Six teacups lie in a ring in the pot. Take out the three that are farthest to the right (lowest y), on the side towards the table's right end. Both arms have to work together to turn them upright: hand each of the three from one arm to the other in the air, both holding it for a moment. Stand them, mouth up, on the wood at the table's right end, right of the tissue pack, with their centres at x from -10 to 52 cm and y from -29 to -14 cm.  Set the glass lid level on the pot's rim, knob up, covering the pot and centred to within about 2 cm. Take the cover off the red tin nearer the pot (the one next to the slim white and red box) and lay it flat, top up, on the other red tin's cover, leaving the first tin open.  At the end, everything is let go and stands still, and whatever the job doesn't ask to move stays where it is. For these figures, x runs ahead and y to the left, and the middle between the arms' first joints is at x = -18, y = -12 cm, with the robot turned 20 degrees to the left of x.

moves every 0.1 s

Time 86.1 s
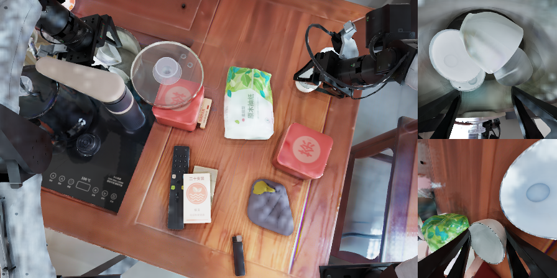C576 R556651324448582524582556487056 L447645330540592499507498600083

R499502500 L503503506
R499502500 L504504506
R499502499 L503503506
R499502499 L503504506
R499502499 L504503506
R499502499 L504504506
L504504507
L504503506
L503503506
L503503506
L504503506
L504504506
L504504506
L503503506
L504503506
L504503506
L503503506
L503503506
L503503506
L505503507502500500495
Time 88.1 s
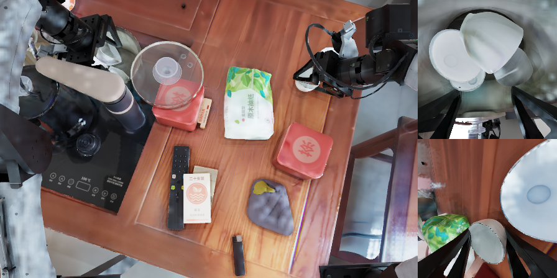C576 R556651324448582524582556488056 L447645330540592499507498600083

L506503508502500500495
L507502509504500500492
L507502507504501500494
L507501505503501499490
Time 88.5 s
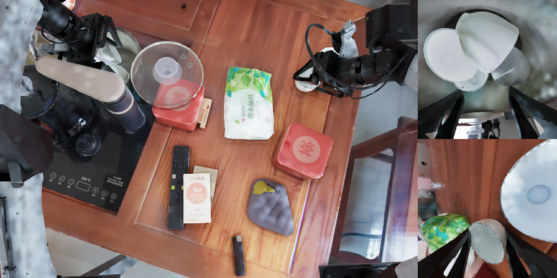C576 R556651324448582524582556488056 L448645331539592500507497600072

L508499506503501499493
L507494505503501499500
L506490503503501499500
L505488501503501504500
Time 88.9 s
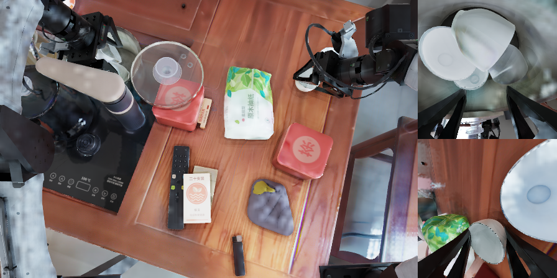C576 R556651324448582524582556488056 L448645332539592501507496600067

L502488498503502508500
L500488497504503513500
L498486496504503515500
L496484496504503517500
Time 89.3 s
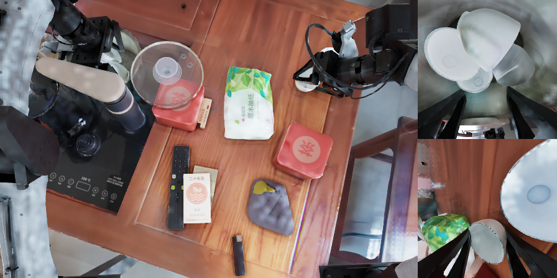C576 R556651324448582524582556488056 L449647330529596498511498599067

L494481498504503518500
L492479497505503519500
L491479497505502519500
L492486495503501514500
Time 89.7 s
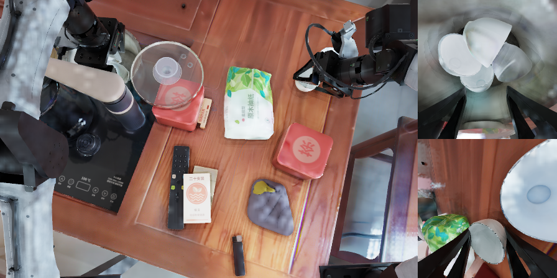C576 R556651324448582524582556488056 L448646329512599498516500599067

L493483498504500509500
L494479501505499505500
L496477503506499502500
L497476504506499501500
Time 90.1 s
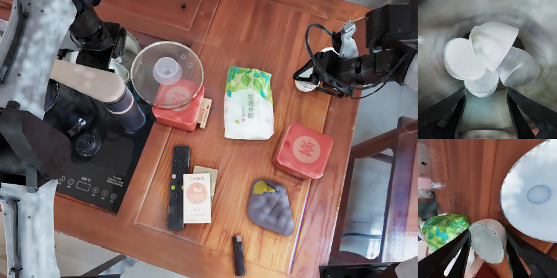C576 R556651324448582524582556488056 L447647328507600497517502599067

L498476504506499501500
L499478504506499501500
L499485503504500500500
L499493502
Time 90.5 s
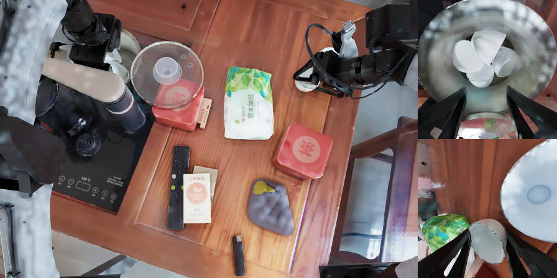C576 R556651324448582524582556488056 L446641329506600502516497599067

hold
L501504500
L501504500
L501504500
L500504500
L501503500
L500503500
L501503500
